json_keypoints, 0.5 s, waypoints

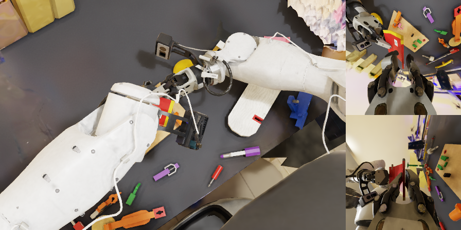R 458 -61 170, 9 99 11, 0 11 -99, 6. L 405 -15 239, 19 -17 -97, -60 76 -25, 19. Camera 208 46 1001, 22 -15 -96, -56 -83 0
{"right": {"points": [447.0, -179.9, 156.5, 457.8, -62.7, 183.2, 457.8, -59.7, 157.2]}, "left": {"points": [381.5, 5.2, 355.0, 392.8, -0.1, 234.1, 416.2, -29.7, 243.8]}}

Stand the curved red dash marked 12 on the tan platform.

{"right": {"points": [447.1, -180.1, 156.9, 458.0, -62.6, 180.5, 458.1, -60.3, 160.7]}, "left": {"points": [373.1, 11.9, 395.3, 384.1, 7.2, 274.2, 408.4, -23.5, 284.4]}}
